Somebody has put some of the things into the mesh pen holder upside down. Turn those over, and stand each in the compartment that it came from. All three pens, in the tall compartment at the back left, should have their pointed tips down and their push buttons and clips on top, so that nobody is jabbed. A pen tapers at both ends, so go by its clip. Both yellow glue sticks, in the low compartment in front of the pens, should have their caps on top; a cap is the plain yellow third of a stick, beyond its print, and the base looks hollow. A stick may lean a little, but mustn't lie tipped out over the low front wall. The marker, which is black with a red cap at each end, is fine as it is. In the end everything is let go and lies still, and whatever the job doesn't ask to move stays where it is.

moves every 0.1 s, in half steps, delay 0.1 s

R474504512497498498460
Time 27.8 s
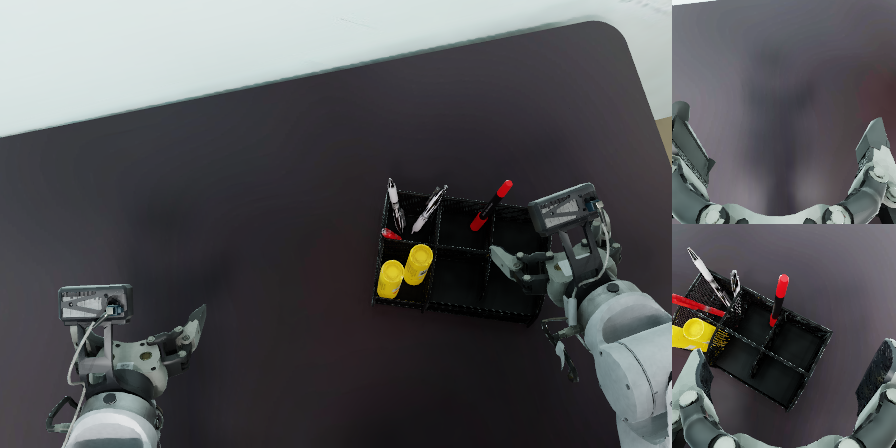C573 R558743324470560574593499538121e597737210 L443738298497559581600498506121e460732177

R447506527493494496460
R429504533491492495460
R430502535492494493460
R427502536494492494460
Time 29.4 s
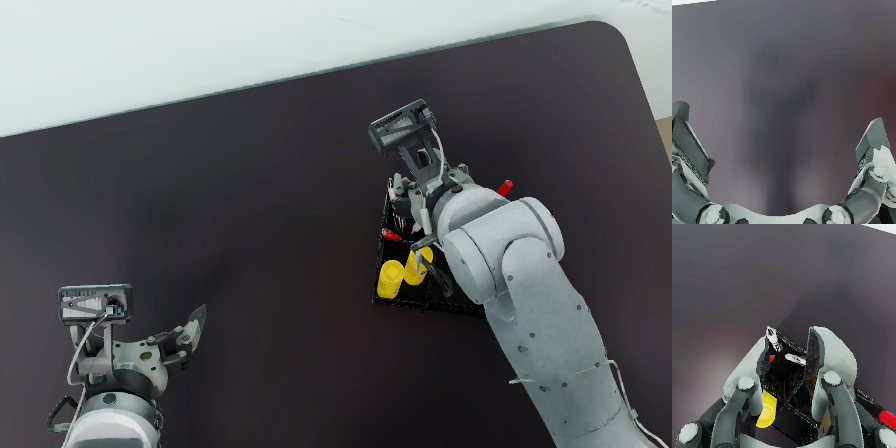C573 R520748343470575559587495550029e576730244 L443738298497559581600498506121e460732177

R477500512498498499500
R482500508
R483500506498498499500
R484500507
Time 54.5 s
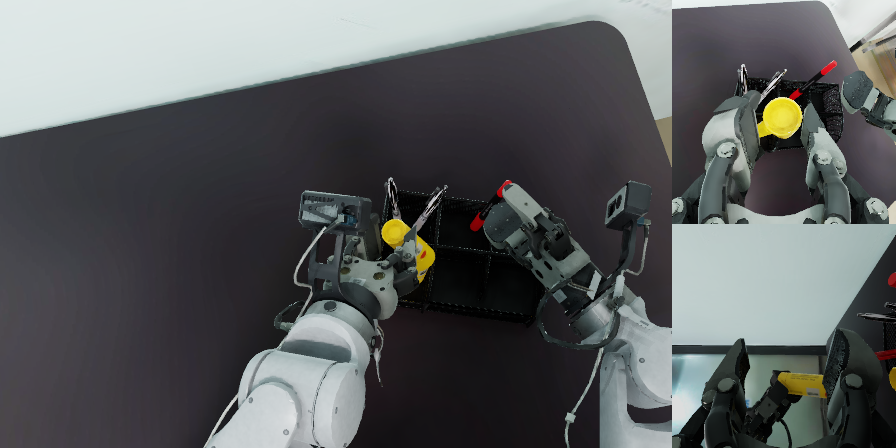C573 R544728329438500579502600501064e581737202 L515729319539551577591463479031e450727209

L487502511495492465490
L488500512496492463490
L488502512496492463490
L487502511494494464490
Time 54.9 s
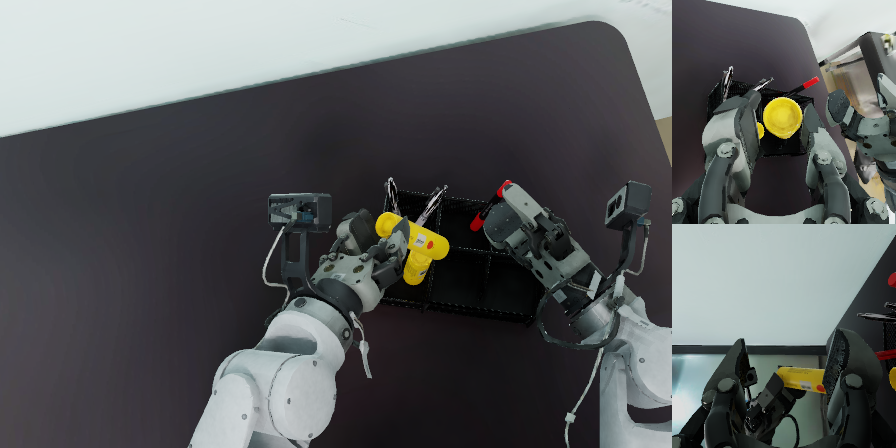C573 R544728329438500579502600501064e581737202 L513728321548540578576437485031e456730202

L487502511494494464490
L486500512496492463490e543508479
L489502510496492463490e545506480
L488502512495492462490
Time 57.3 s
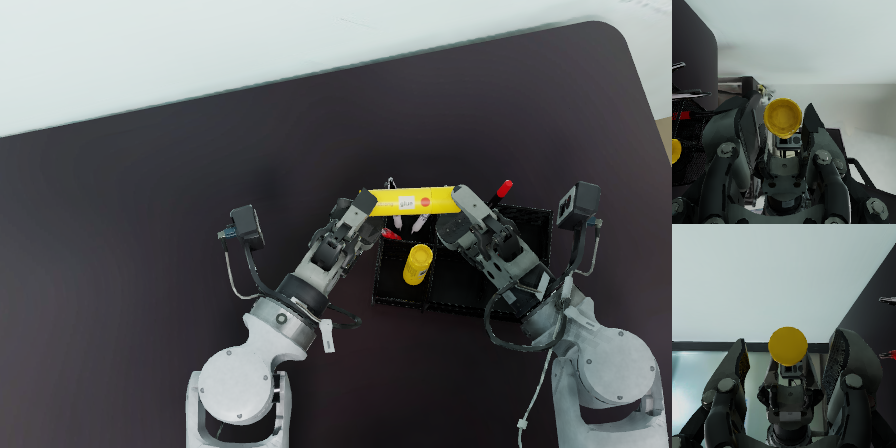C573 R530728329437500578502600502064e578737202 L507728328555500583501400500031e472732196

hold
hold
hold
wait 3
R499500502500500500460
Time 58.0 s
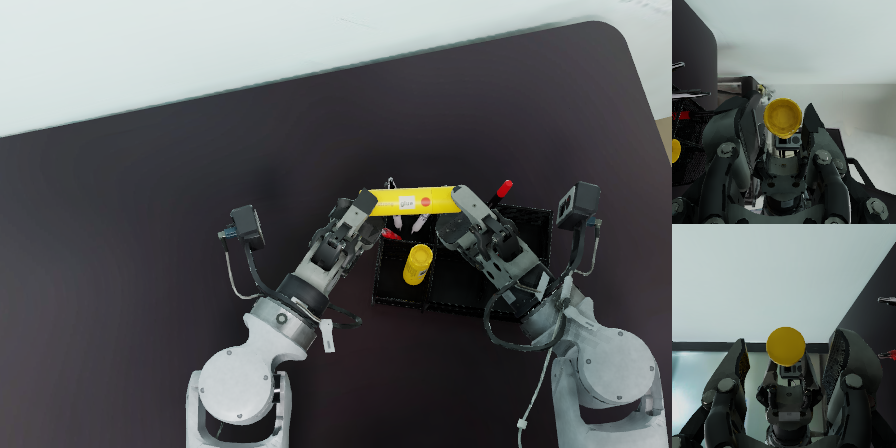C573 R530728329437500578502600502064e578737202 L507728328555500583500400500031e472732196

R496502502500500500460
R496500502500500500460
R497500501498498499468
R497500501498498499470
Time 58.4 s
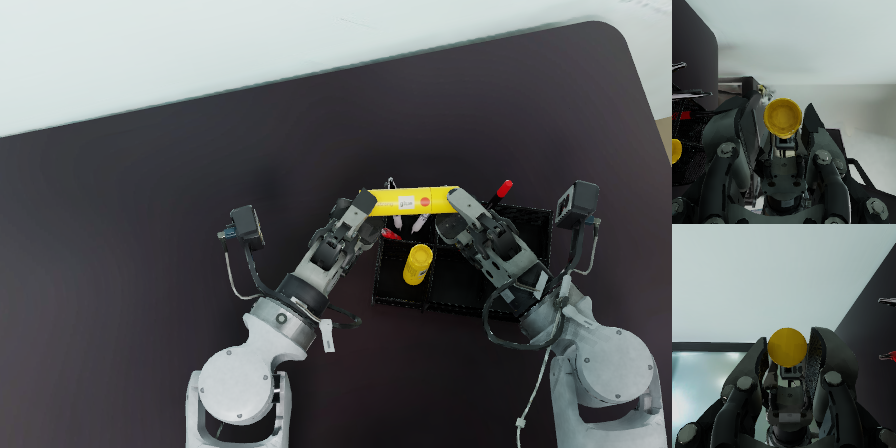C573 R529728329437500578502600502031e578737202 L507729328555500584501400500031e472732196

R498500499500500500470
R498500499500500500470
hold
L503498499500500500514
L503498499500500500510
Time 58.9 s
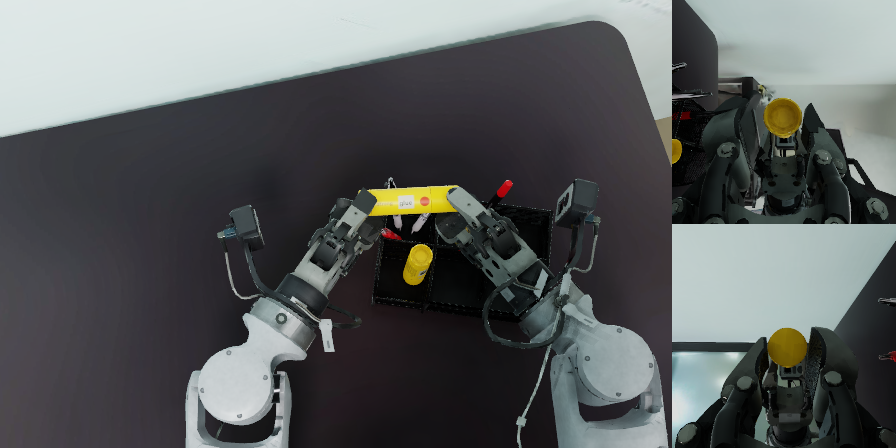C573 R529728329437500578503600501031e578737203 L507729328555500584501400500032e472732196

L502500501500500500508
L500502500
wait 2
R527500502 L500502500501500503500
R553500501502500497490 L500504500
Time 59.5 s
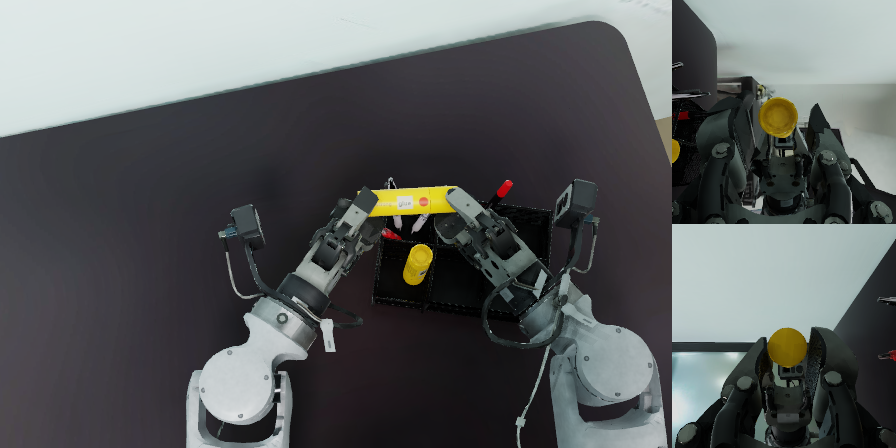C573 R529728329437501577502600501031e578737203 L507728328555500583501400499040e471732196

R563500503506498485490 L505508499502506513500
R554498499509496477490 L509512496503508523500
R536496498511494469490 L512514495505510531500
R524496495512492465490 L515514495507512535500
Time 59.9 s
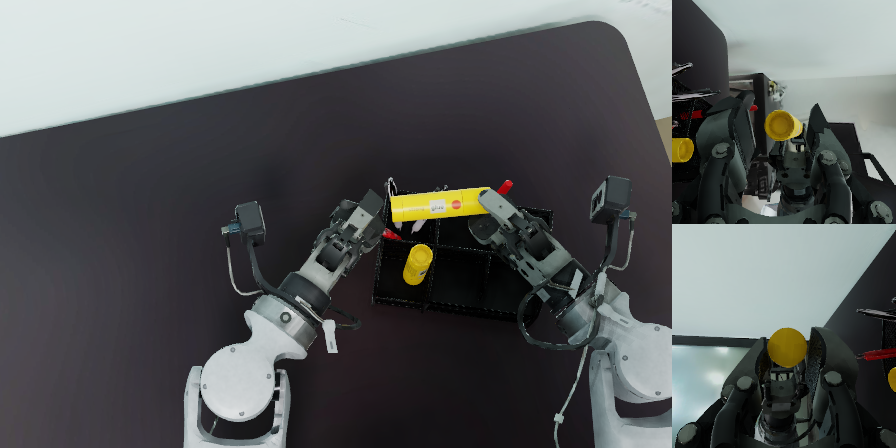C573 R539728329435503576510599504031e584737203 L508730327557504582509400498040e469732196

R516494493511490462490 L513512494507512535500
R513492494514490462490 L513512494507512535500
R512490495515490463490 L515514495506514536500
R513492494513488463490 L515514495506514536500
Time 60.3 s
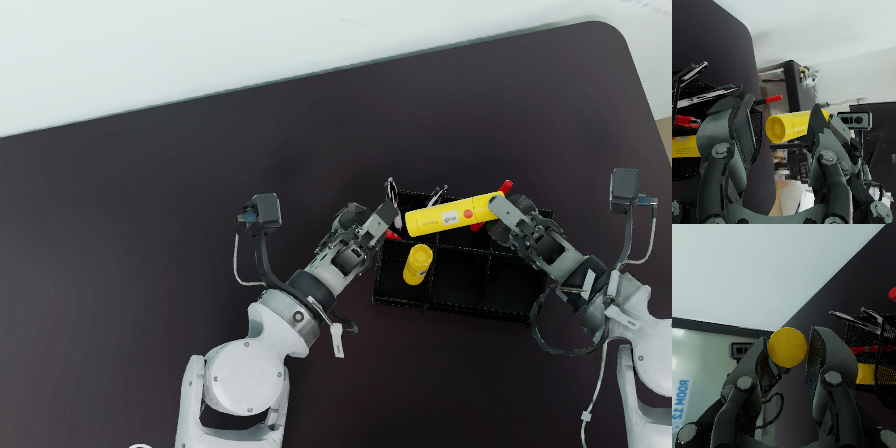C573 R542729327433515573535593513031e595737206 L512733326562515577533406492040e463732199

R513492494513490463490 L514512497507512535500
R514490497515490463490 L515514495506512534500
R513490494513488463490 L515514495506512534500
R515490495513490463490 L515512495506514536500
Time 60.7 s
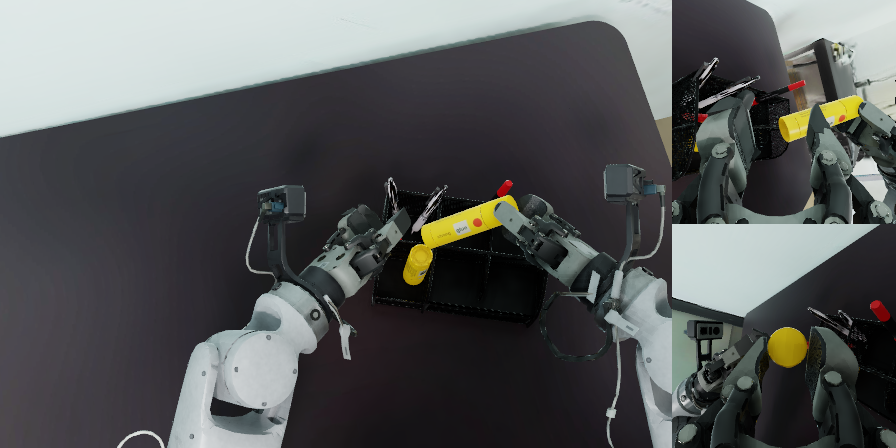C573 R545728326433529569559577525031e606734210 L515737325563530572556419484040e456730203

R514490497514490464490e538486522 L515512495506514536500
R512492495514490464490e536484521 L512512495507512535500
R512490495514490464490 L513514494507512535500
R513490494514490462490 L515514495507514535500
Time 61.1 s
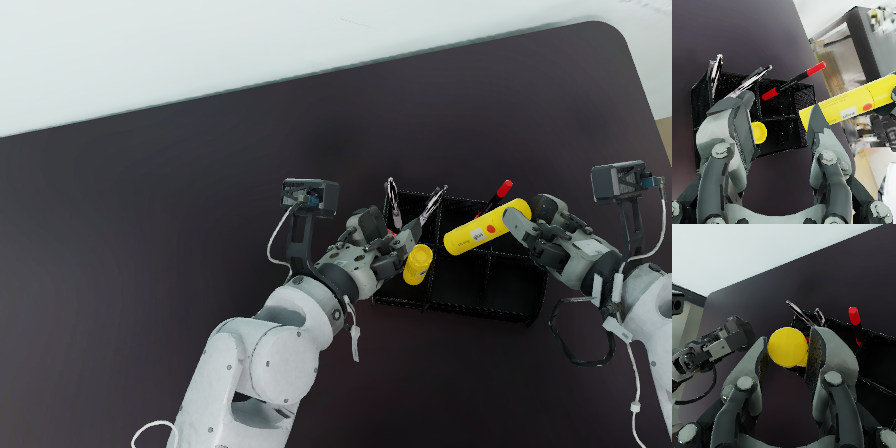C573 R548728324438540567574557535031e614731214 L518740324560543568573437475040e452728208

R515490495514490462490 L515512495507514535500
R512490495513490463490 L512514495505512535500
R511492497511490469490 L512516495505512535500
R509492496510492476490 L514512497507512535500
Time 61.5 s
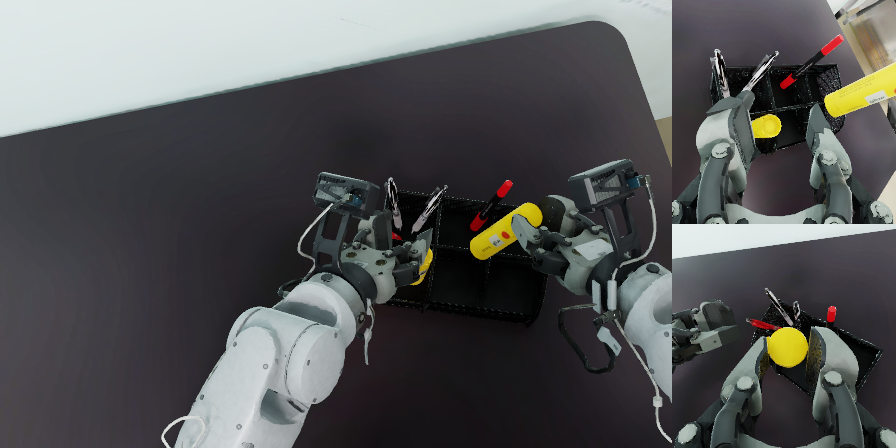C573 R551727323445550567583533544031e622727219 L521743323554554564584458466040e449725214

R505494499506496485490 L512516495507512535500
R500494500 L512516495506512534500
R501494503 L505510499504508521500
R501494503 L504506500504506516500e507496511
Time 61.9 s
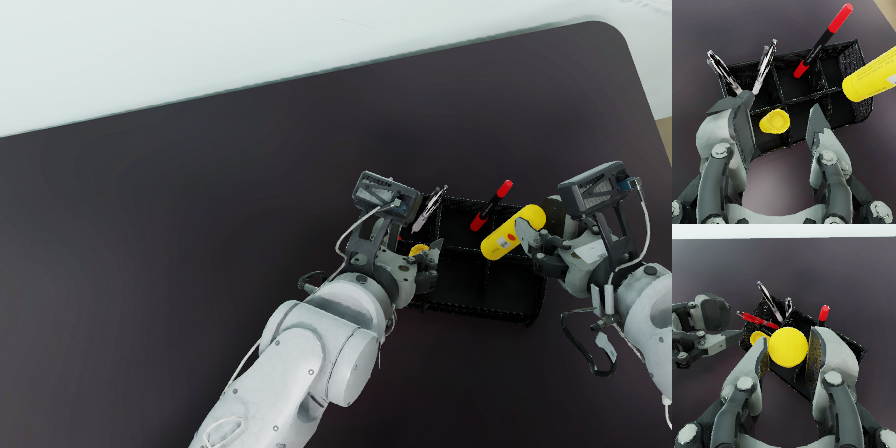C573 R551727322447552567585524548031e625725221 L524746322545563563588479458040e448722220

R502496501 L505510499504508521500e511496513
L512510495503508523500
L505506499502504513500
L507506500502506513500
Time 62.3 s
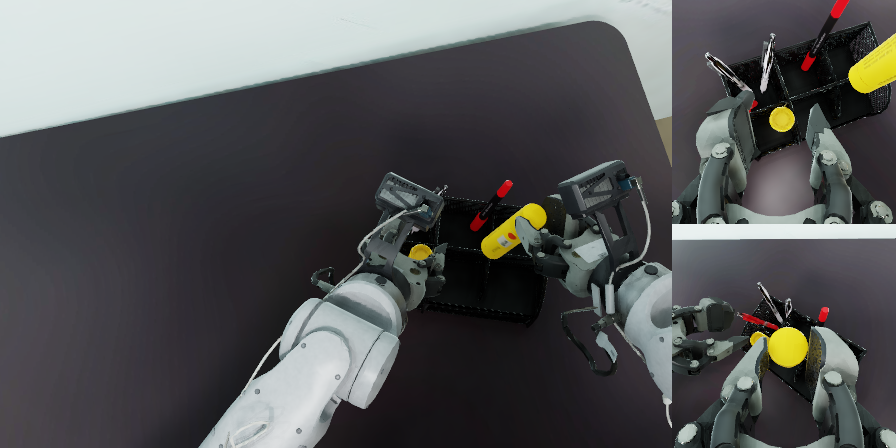C573 R551726323447552567585524548031e625725221 L525748321540567562588492453040e449721222

L505510499502508520500
L507504500503506514500
hold
hold
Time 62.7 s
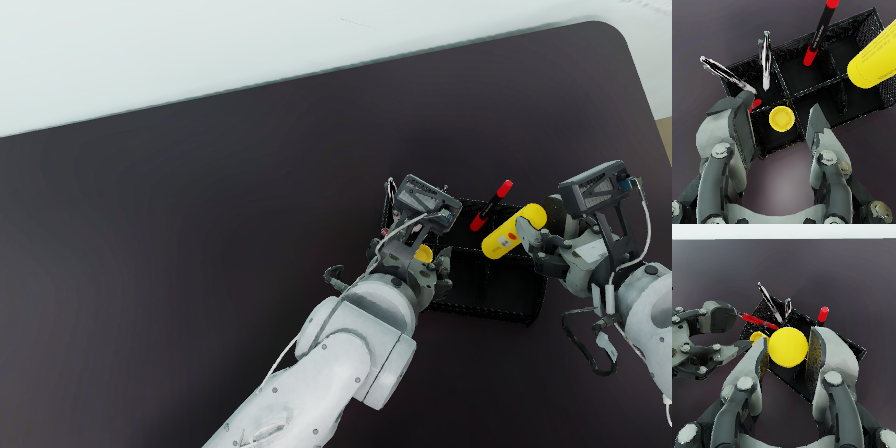C573 R551726323447552567585524548031e625725221 L526749321536570562587500450040e450720225

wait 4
L500520500
L500542500
L499536497
L499530497
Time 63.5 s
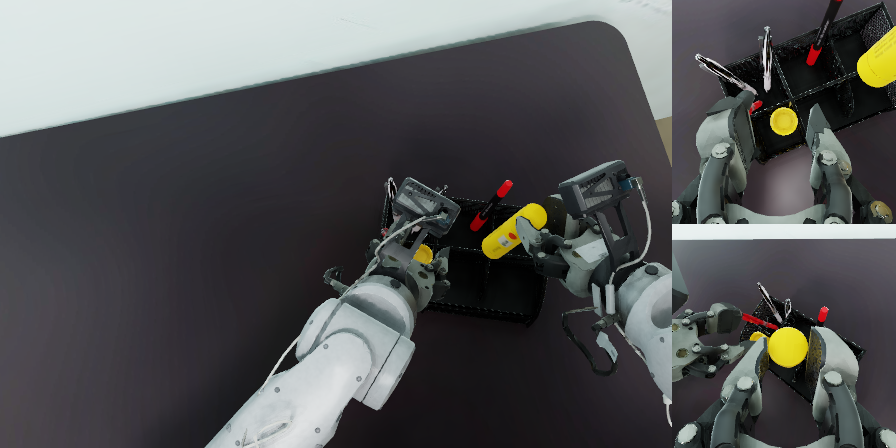C573 R551726323448552567585524548031e625725221 L526753321535570563587501450040e450720224

L500528500
L500536496
L502530497
L502518497
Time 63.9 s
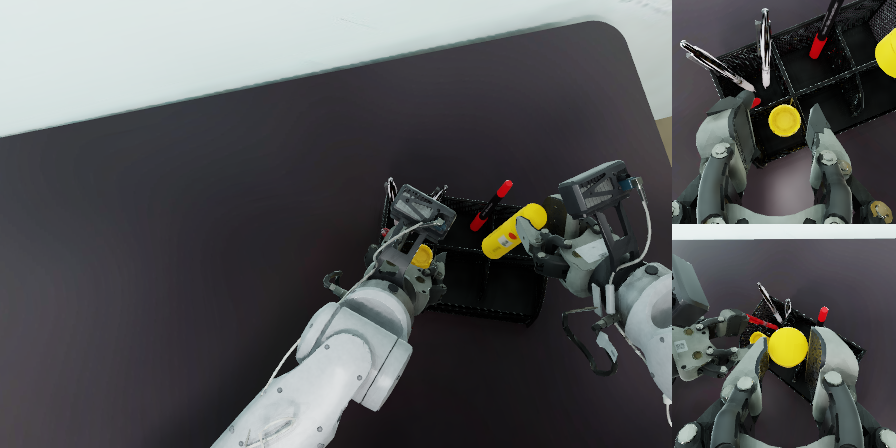C573 R551726323448552567585524548031e625725221 L526759321535570563587501450040e451721223

L501514498
L501514498
L501518498
L501516498
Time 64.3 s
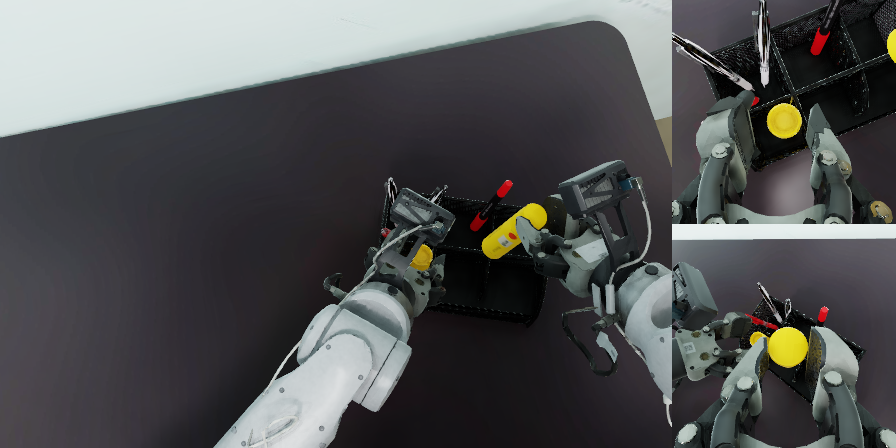C573 R551726323448552567585524548031e625725221 L526761321535570563587501450040e451721222

L501516498
L502512497
L502508497
L501504498
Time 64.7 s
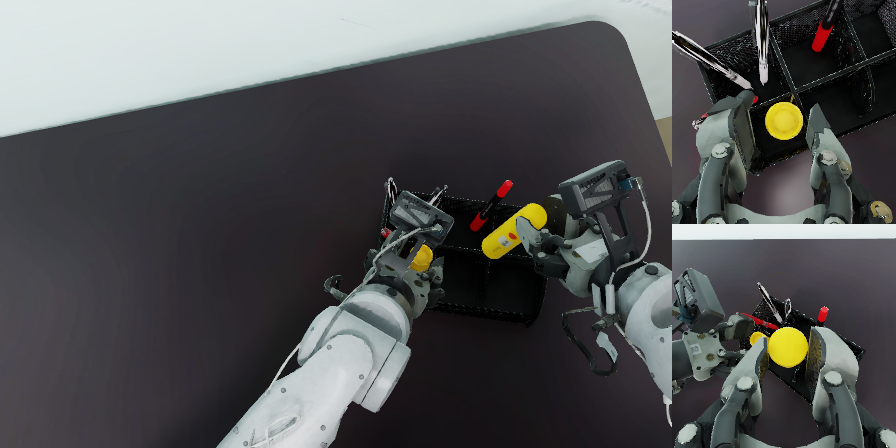C573 R551726323448552567585524548031e625725221 L526764321535570562587501450040e452722222

hold
hold
hold
L501500498498500499460
L501500498498500499460
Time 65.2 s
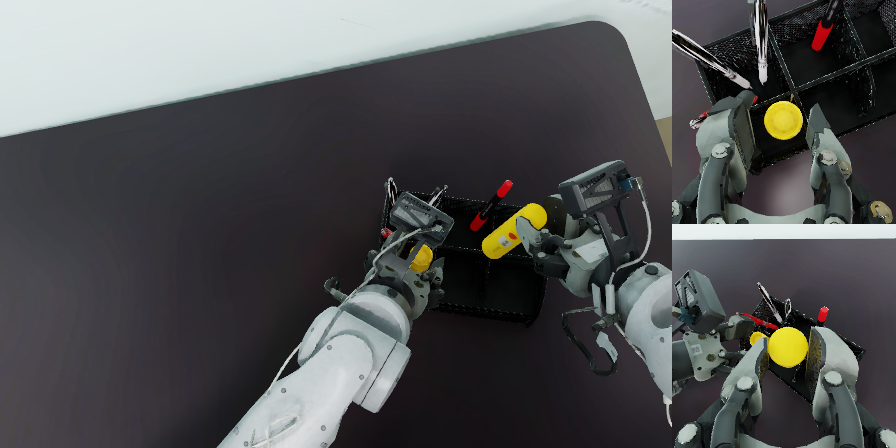C573 R551726323448552567585524548031e625725221 L526764321536570562587501450036e452722221

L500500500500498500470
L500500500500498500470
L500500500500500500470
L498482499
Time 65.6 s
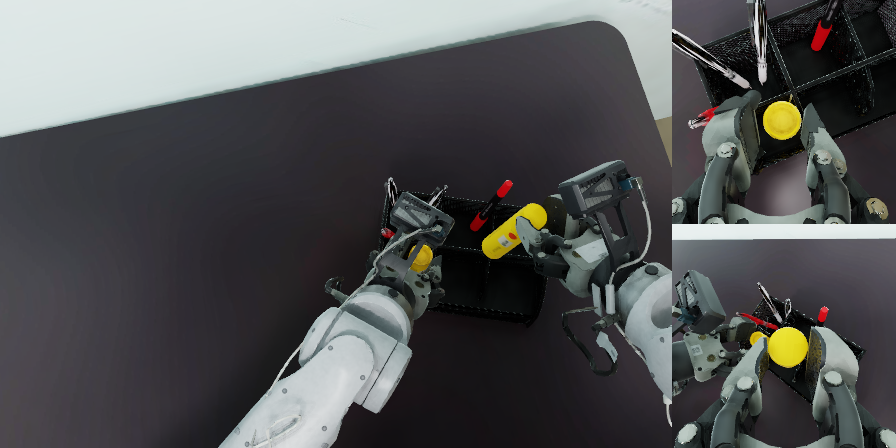C573 R551726323448552567585524548031e625725221 L526764321535570562587501450031e452722221

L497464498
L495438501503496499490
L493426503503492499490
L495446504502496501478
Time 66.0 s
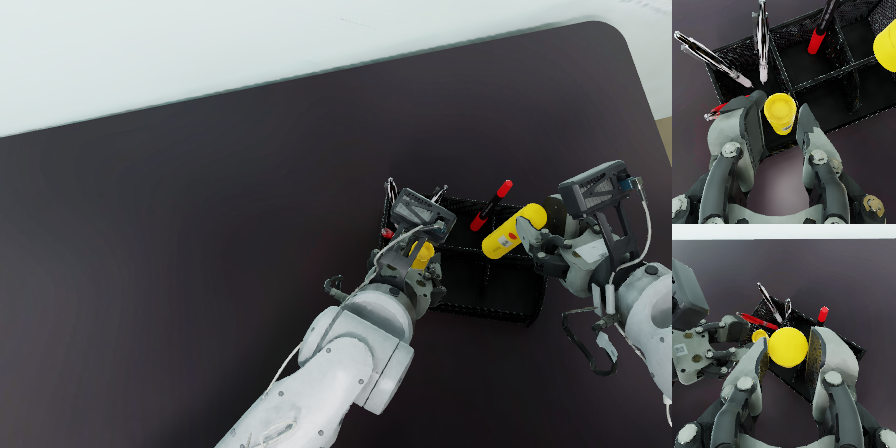C573 R551726323448552567585524548031e625725221 L525757320534570562588500452013e451721222

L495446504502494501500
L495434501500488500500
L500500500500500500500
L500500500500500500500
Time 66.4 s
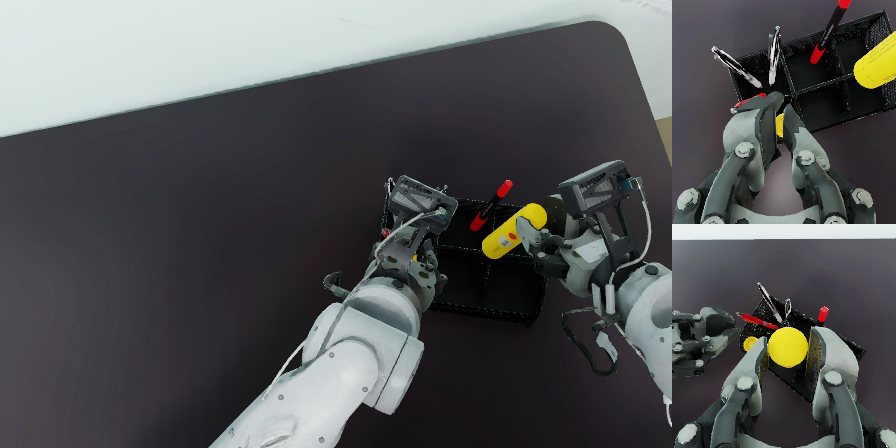C573 R551726323448552567585524548031e625725221 L525747320532570564589500455000e451720225

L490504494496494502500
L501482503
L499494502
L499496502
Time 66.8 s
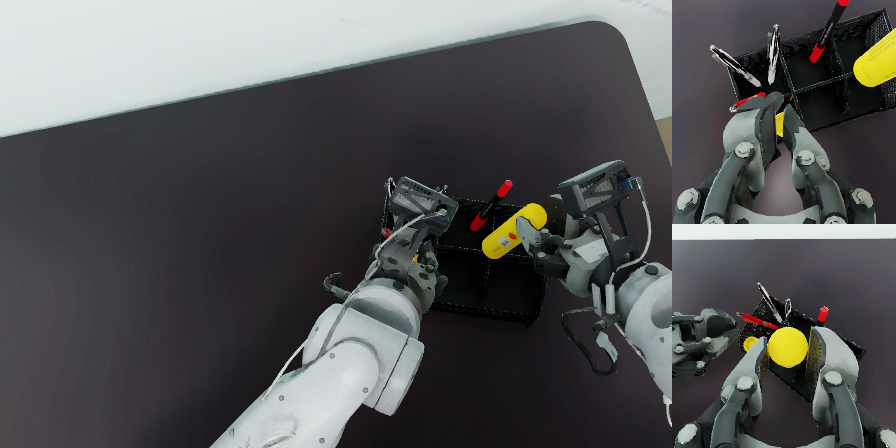C573 R551726323448552567585524548031e625725221 L524747320530571563590500456000e451720225

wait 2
L499498502500500500540
L499498502500500500540
L499498502500500500533
L500500500500500500513
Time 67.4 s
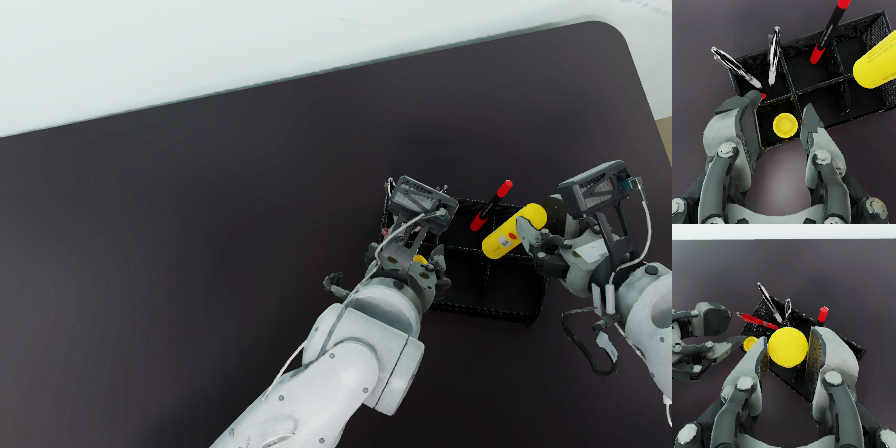C573 R551726323448552567585524548031e625725221 L524747320530571563590500456035e451720225

hold
hold
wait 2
L499518497500504500500
L500536493501506498500
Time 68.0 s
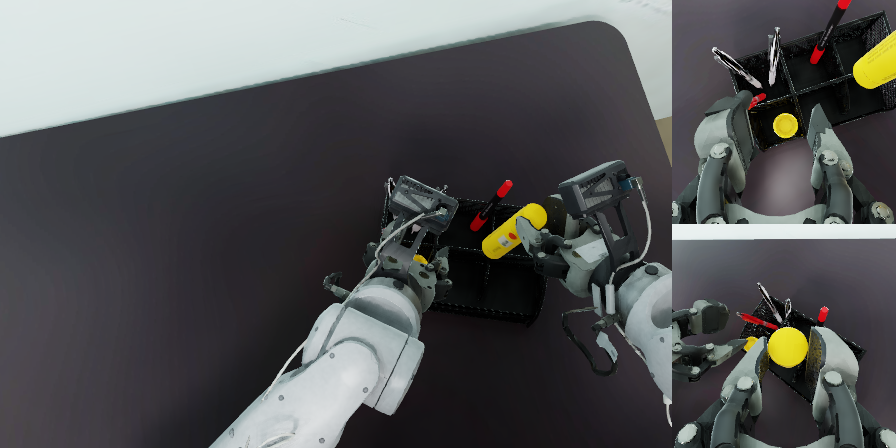C573 R551726323448552567585524548031e625725221 L525747320531571564590500456042e450720224

L494554490500506500500
L495558488500508500500
L496544491
L496538495
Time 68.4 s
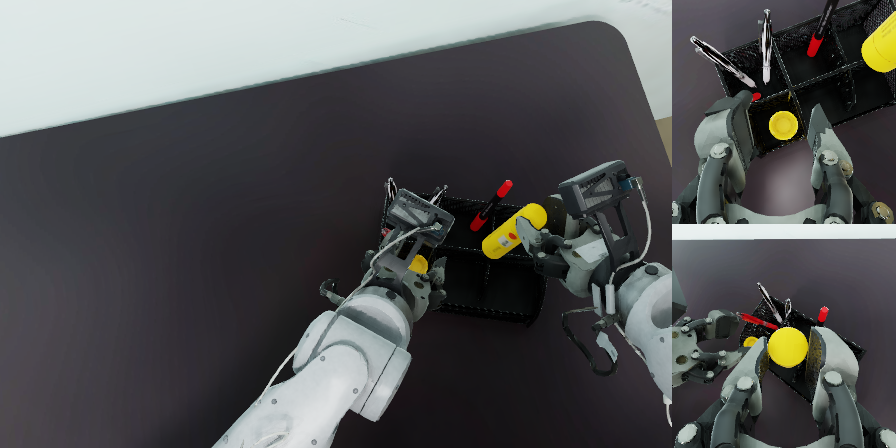C573 R551726323448552567585524548031e625725221 L524755319535569563587500451042e449721221

L499530497
L500530496
L502524497500502500500
L502516497
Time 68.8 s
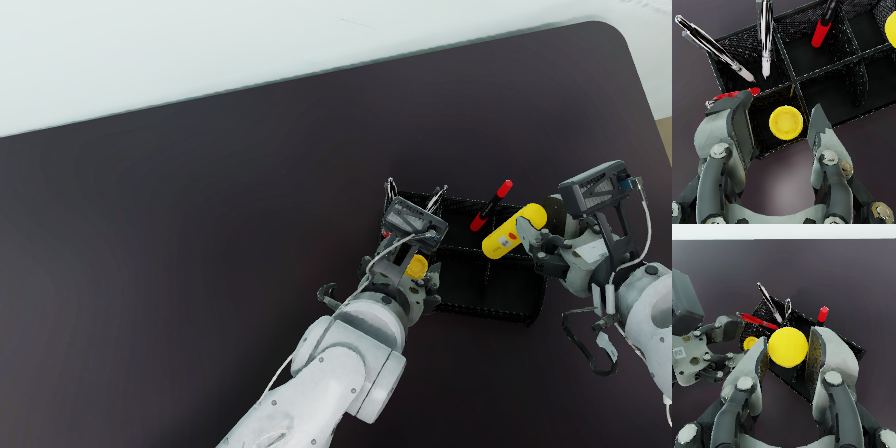C573 R551726323448552567585524548031e625725221 L524761319535569563587500451042e449722220

L502514497
L501516498
L502520497
L502518497
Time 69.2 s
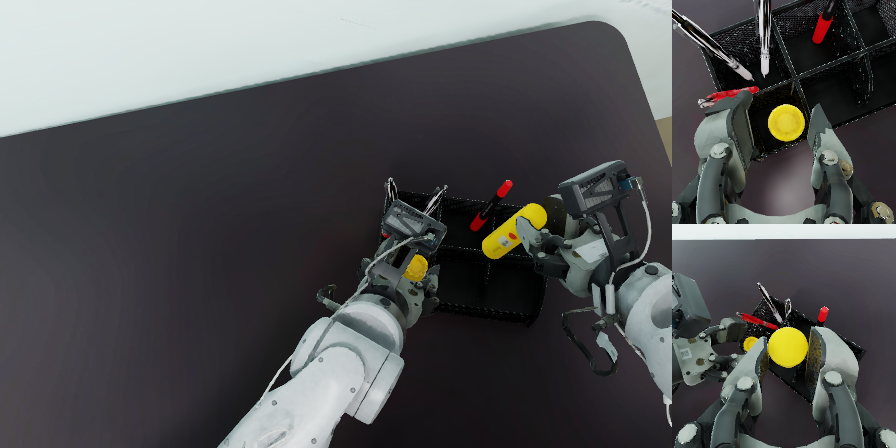C573 R551726323448552567585524548031e625725221 L524763319535569563587500451042e449723219

L502514497
L502508497
L504504498
L504502498
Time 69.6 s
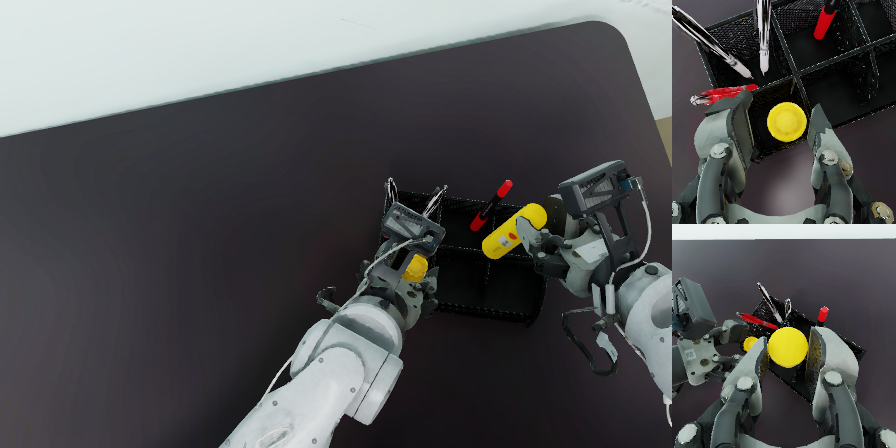C573 R551726323448552567585524548031e625725221 L524765318535570563587500451042e449723219

L503502499
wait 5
L500500500500500500460
L500500500500500500460
L500500500500500500469
L500500500500500500469
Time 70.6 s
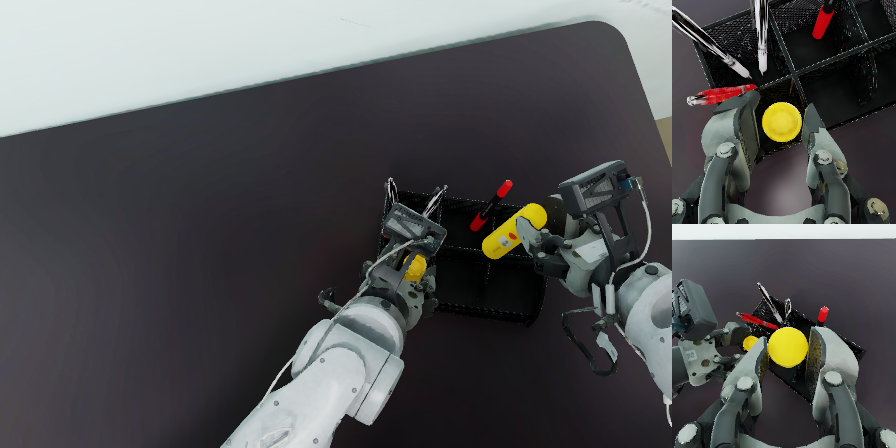C573 R551726323448552567585524548031e625725221 L524765318535570562587500451032e449723219

L500500500500500500469
L498484499
L497468501
L493442503502496501490
L490426506502494501490
L497448505
